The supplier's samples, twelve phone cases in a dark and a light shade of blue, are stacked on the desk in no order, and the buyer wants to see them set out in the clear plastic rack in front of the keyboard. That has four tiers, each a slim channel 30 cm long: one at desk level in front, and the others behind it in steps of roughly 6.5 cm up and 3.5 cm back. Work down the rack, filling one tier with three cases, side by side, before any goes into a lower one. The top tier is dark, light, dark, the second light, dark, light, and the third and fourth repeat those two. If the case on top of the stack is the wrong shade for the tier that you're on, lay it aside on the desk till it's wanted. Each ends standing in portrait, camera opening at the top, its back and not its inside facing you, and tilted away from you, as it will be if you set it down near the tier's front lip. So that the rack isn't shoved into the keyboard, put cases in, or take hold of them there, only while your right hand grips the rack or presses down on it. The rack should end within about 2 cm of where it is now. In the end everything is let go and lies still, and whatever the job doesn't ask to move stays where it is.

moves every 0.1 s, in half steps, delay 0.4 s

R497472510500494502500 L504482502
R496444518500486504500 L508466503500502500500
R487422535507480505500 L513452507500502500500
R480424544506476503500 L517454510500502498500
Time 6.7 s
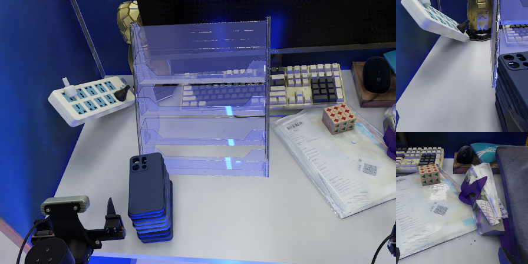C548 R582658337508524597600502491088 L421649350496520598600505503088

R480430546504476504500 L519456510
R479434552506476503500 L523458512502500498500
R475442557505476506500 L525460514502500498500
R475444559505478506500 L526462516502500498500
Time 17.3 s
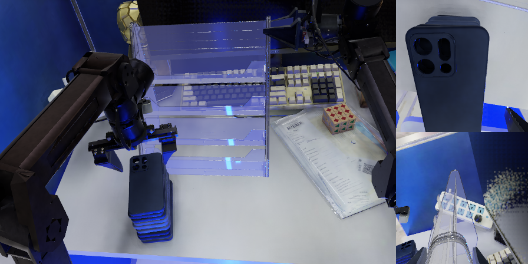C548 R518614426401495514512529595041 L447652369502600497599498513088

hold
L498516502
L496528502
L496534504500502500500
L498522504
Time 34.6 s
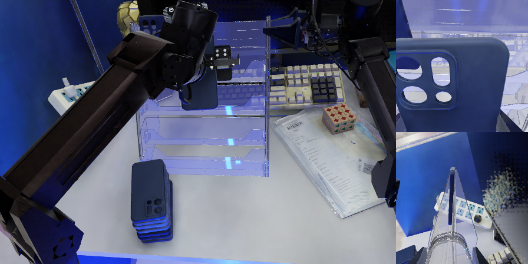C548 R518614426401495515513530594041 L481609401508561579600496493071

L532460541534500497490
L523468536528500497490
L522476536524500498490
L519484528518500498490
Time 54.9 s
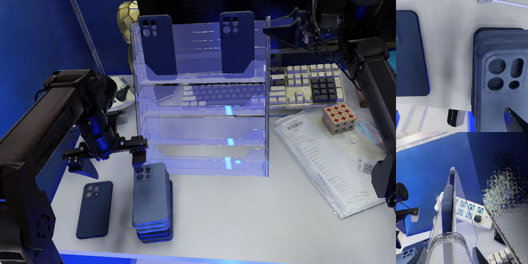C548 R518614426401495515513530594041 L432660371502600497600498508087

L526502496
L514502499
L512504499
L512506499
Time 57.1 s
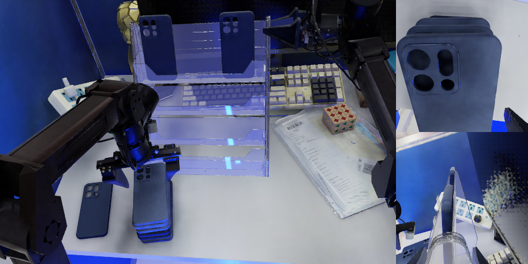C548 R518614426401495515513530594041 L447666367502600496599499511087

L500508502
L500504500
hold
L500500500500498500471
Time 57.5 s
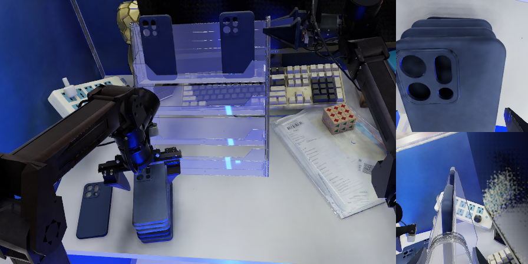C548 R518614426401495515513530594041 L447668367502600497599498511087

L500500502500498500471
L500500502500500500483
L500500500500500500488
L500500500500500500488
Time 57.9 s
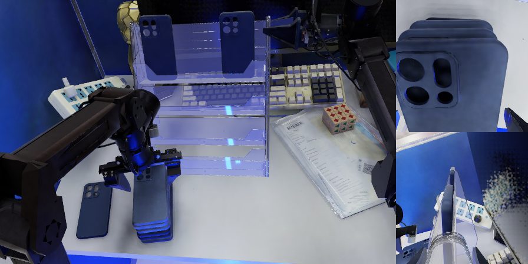C548 R518614426401495515513530594041 L447670368502600497599498511081

L500500500500500500488
L500484504
L503468506
L509446515508502501490
L514434521516502502490
L522422536528504501490
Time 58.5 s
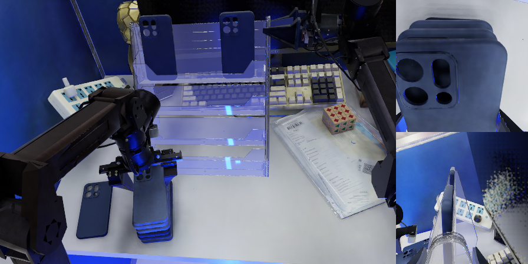C548 R518614426401495515513530594041 L447670367502600497599498512071

L524414546536504501490
L529412555542504502490
L532414561544502502490
L534416567544502500490
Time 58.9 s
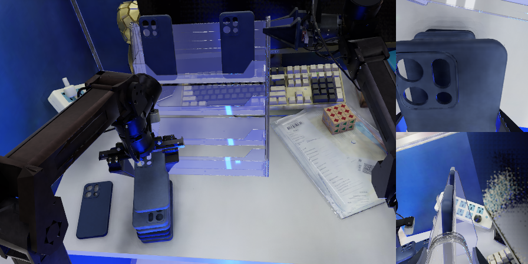C548 R518614426401495515513530594041 L450659372502600505599497510071

L535418569546502500490
L535420573546504502490
L535424575544504502490
L536424579546504502490
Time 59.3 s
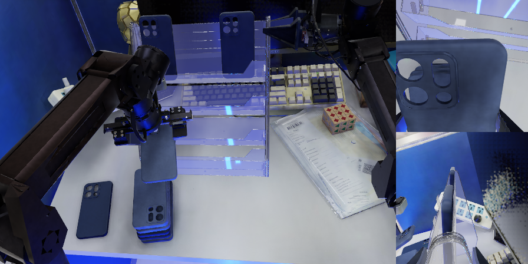C548 R518614426401495515513530594041 L456643382502596529600496505071

L538424579546504502490
L540422583548504499490
L538422583548504499490
L536428579548504501490
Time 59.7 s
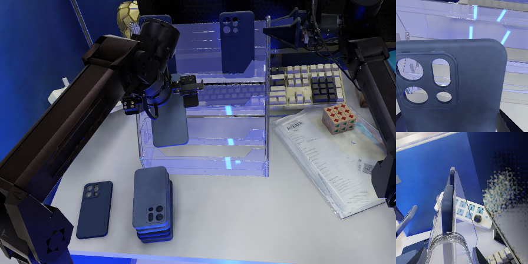C548 R518614426401495515513530594041 L463628395504584554600495501071

L533432577548504501490
L528442566548504499490
L521450552546504500490
L511460533534502499490
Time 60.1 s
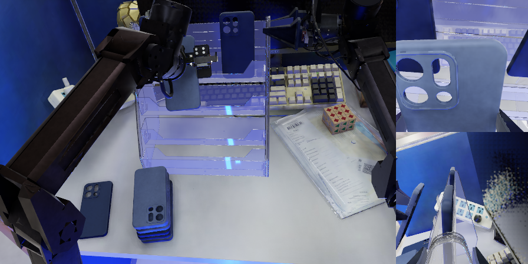C548 R518614426401495515513530594041 L471616409506567574600495497071

L508456525536504499490
L506458524536502499490
L506462524536502499490
L501464514526500498490
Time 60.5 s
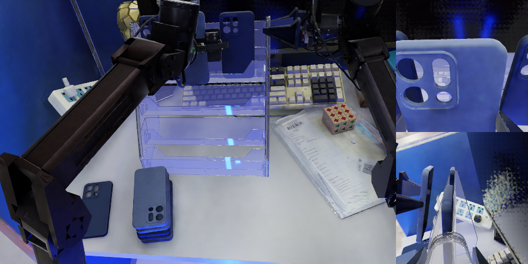C548 R518614426401495515513530594041 L476610419508547588600497493071

L503464514522502496490
R499500494 L504468516520502494490
R499500494 L506466520522502494490
R500500496 L504476520518502496490
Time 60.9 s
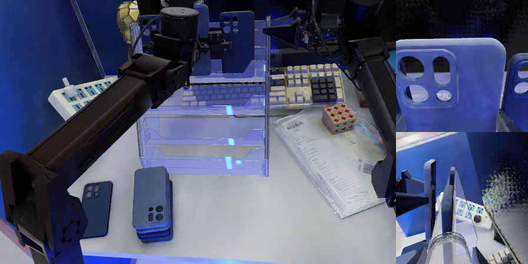C548 R518614426401495516513531594041 L478608423509534594599500490071

L506486518514502499490
L503486512510502497490
L501484506508500497490
L500484502506500497490
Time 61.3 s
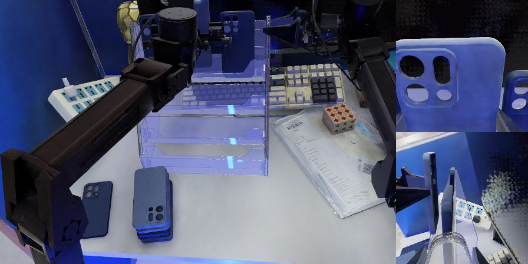C548 R518614426401495516514530594041 L479605425511525596599500489071

L498484502506500497490
L498486502506500497490
L498486502506500497490
L500488500
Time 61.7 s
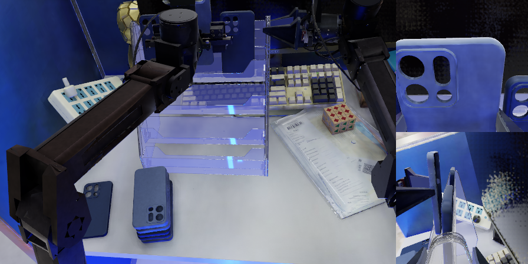C548 R518614426401495516514530594041 L479605426511522597599500489071

L500492500
L500496500
hold
hold
hold
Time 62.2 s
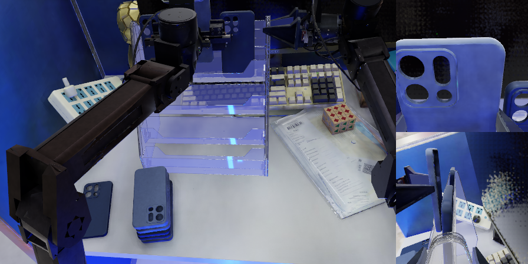C548 R518614426401495516514530594041 L479603427511520597599499489071

hold
L500520502494500501490
L500538504490500501490
L500548504486500503490
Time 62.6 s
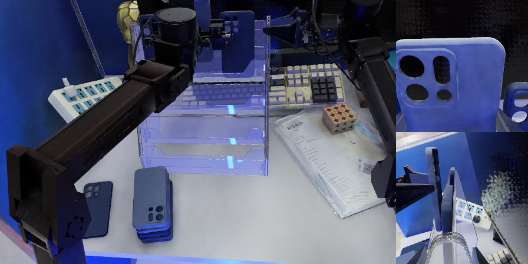C548 R518614426401495516514530594041 L479603427511520597599499489071

L500540504488500503490
L500534502490500501490
L500530502492500499490
L500534502490500501490
L500532502490500501490
L500528502492500501490
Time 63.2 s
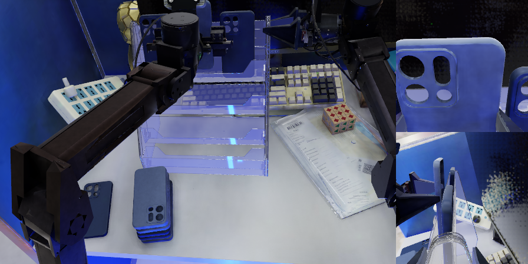C548 R518614426401495516514530594041 L479608427511525596599500488071

L500522502494500501490
L500524502492500501490
L500526502492498501490
L500522502494498501490
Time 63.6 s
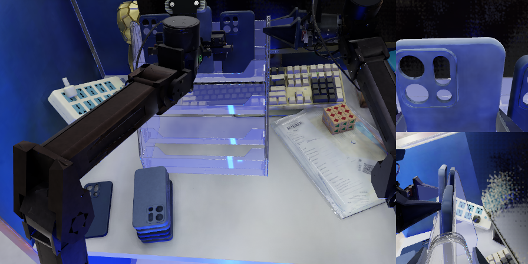C548 R518614426401495516514530594041 L479612428511528595599500488071

L500512500
L500508500
L500508500498498500514
L498508500498498500509
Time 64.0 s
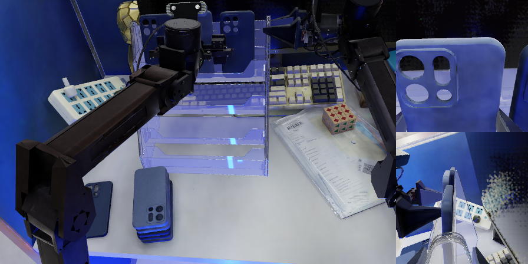C548 R518614426401495516514530594041 L479615428511531594599500488071

L498508500498498500506
L500508500
L500506500
L500506500
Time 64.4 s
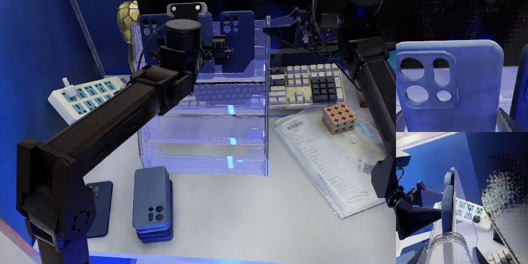C548 R518614426401495516514530594041 L479615428511531594599500488077

hold
hold
hold
hold
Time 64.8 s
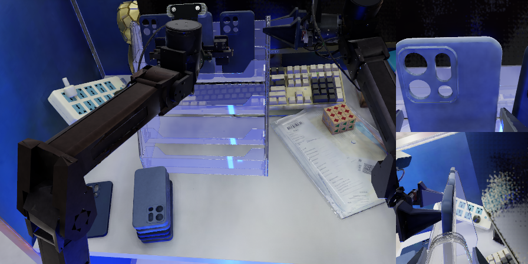C548 R518614426401495516514530594041 L479616428511531594599500489080

hold
L494500482492500499500
L487500467486500499500
L473506448480498500508
L462512441478498498508
L469516453480500498500
L464524457480500498500
L458530456480500498500
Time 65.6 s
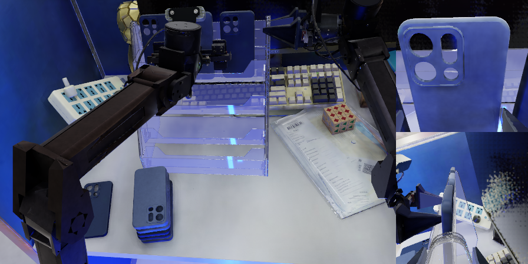C548 R518614426401495516513530594041 L477618425509538592600500490081

L453532452480498500500
L451534454480498498500
L451536454480498498500
L452538456480498498500
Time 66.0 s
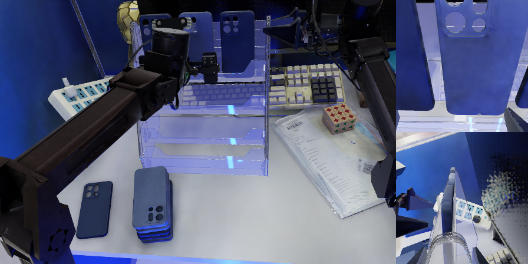C548 R518614426401495516513530594041 L470623416508550586600498491087

L454538458480500498500
L452540458478500498500
L452540460478500500500
L452542460478500500500
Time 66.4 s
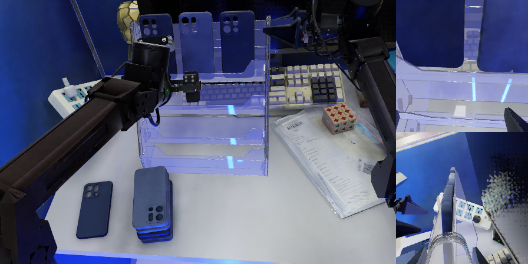C548 R518614426401495516513530594041 L460630408506561579600497494087

L452544460478500500500
L452542460480500500500
L454542460480502500500
L454544462480502498500
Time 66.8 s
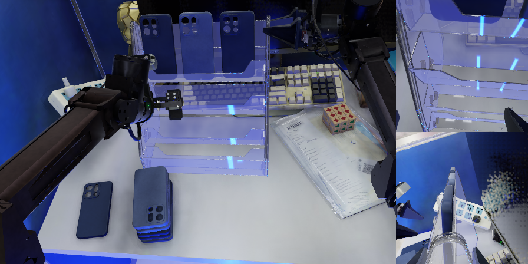C548 R518614426401495516513530594041 L450639401505572569600496497087

L454544462478502498500
L454546462478502500500
L454546462478502500500
L454546464478500500500
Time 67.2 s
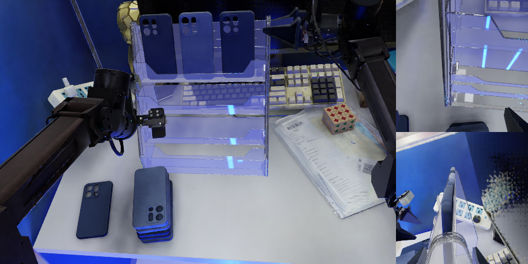C548 R518614426401495516513530594041 L440648394504581559600496499087

L452546464480500498500
L452552464478502498500
L454552464478502498500
L456552464474502498500
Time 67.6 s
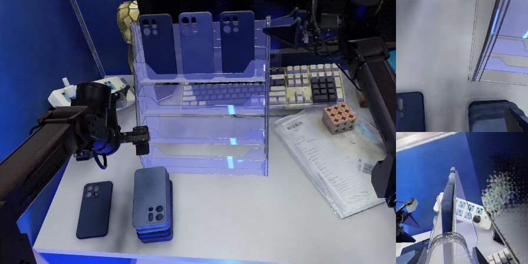C548 R518614426401495516513530594041 L430657387503588547600496502087

L459550466472502499500
L471536473478502498500
L476528478478502498500
L478524482476500498500
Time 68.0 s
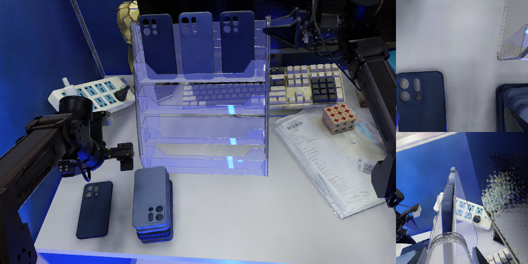C548 R518614426401495516513530594041 L420667381502594535600497504087

L484520483480500498500
L488516483480500498500
L487516487480500500500
L487518485478500500500
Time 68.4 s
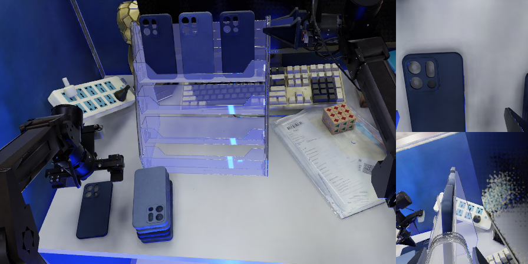C548 R518614426401495516513530594041 L414675377501598520600497505087

L493510487486500499500
L495506488490500499500
L495508490492500499500
L493512491490500499500
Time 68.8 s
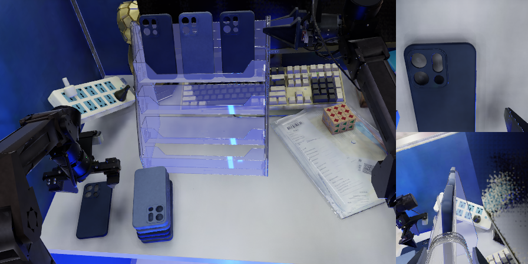C548 R518614426401495515513530594041 L411679375502600508600498507087

L493512491490500499500
L493510491490502499500
L495504490494502499500
L499500492
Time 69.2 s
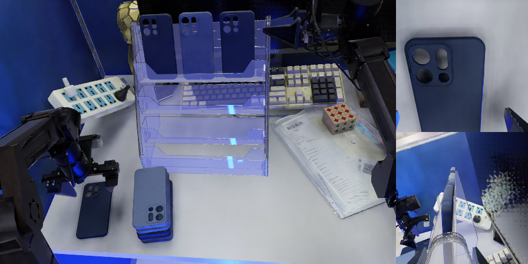C548 R518614426401495515513530594041 L410681374502600502600498508087

L501500494
L501500494
L501498494
L501498494
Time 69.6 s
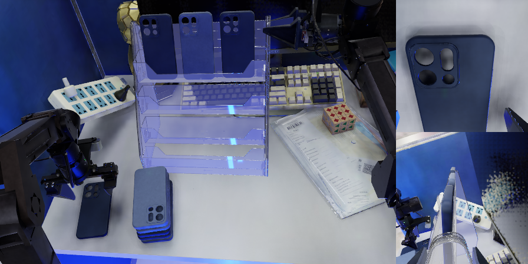C548 R518614426401495515513530594041 L408683373502600499600498508087

L502498496
hold
hold
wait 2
L500510500
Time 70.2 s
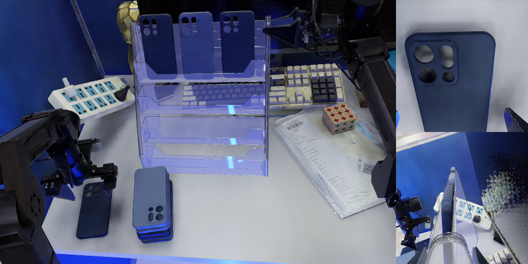C548 R518614426401495515513530594041 L408683372502600498600498507087

L500520498
L500518500
L498518502
L498520502
L500522500
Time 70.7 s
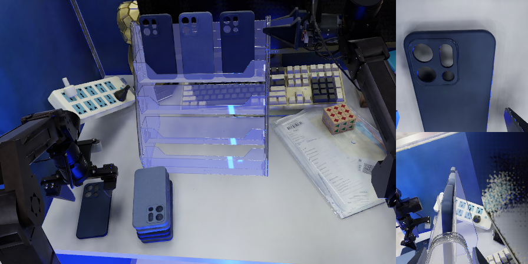C548 R518614426401495515513530594041 L408683372502600497600498507087

L500520502
L500520502
L500518502
L500514502
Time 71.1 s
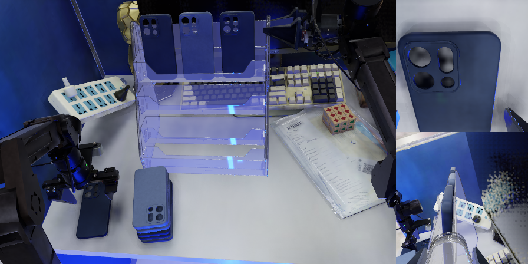C548 R518614426401495515513530594041 L408687372502600497600498507087

L500510502
L500508502
L500508500500500500471
L500506500500500500471
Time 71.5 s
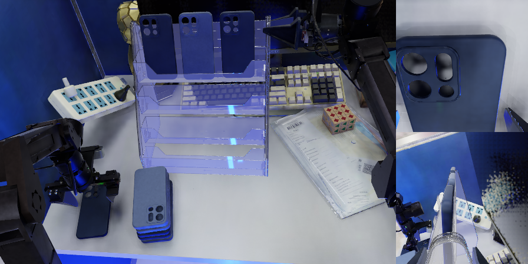C548 R518614426401495515513530594041 L408689372502600498600498507087

L500506500500500500483
L500504502500500500488
L500504502500500500488
L500504500500500500488
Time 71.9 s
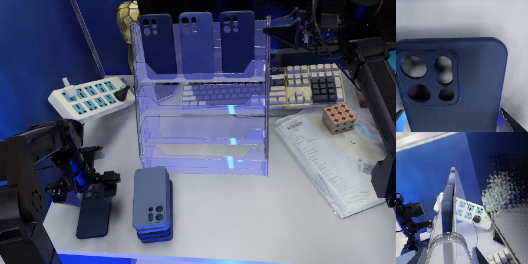C548 R518614426401495515513530594041 L408690372502600498600498507073

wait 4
L506472503
L513442507
L533410513508500499490
L550394515516500500490
L564392522526502500490
L569396526534500499490
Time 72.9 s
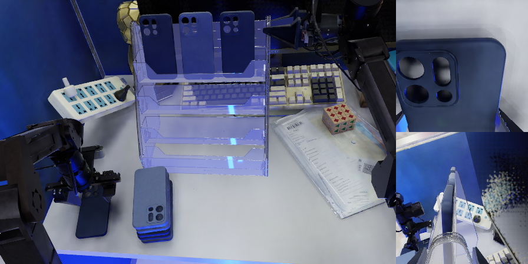C548 R518614426401495515513530594041 L409688372502600498600498507071

L573402531538500498490
L576404537542500498490
L578406541544500498490
L576406543544500498490
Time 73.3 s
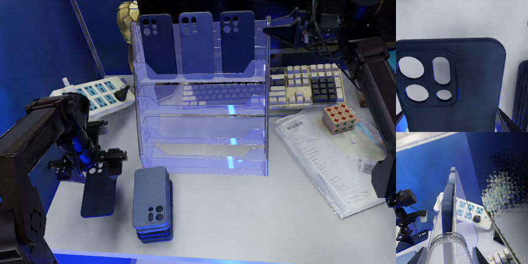C548 R518614426401495515513530594041 L418670377501599511600498504071

L577410547544500498490
L579410549546498498490
L581412551546498498490
L581410553546498498490
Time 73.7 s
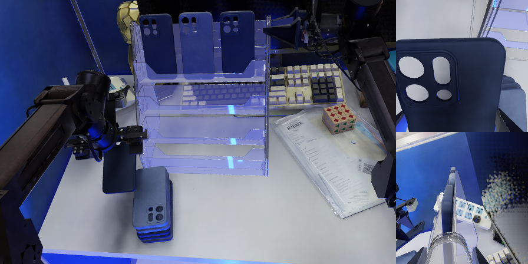C548 R518614426401495515513530594041 L434653384504594535600496500071

L577416553548498497490
L573424553548498497490
L563434548546498498490
L554438543548498497490
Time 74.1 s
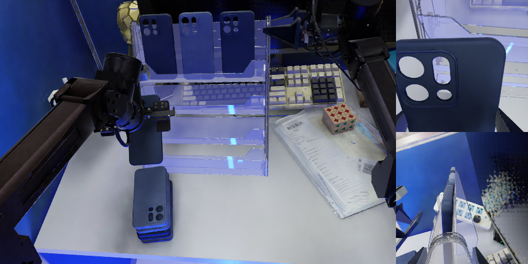C548 R518614426401495515513530594041 L450638392506581558600495497071

L544448538548500497490
L535456535548500497490
L531458531548502497490
L527458528550500497490
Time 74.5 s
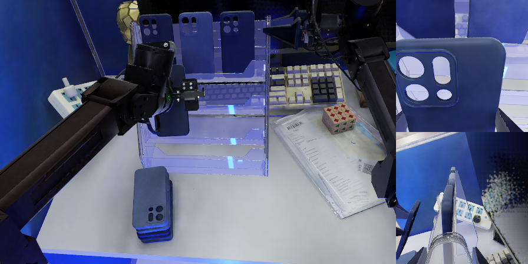C548 R518614426401495515513530594041 L465627400507563577600496494071

L522462524550502497490
L518462522550502497490
L509464513534500497490
L507466511526500496490
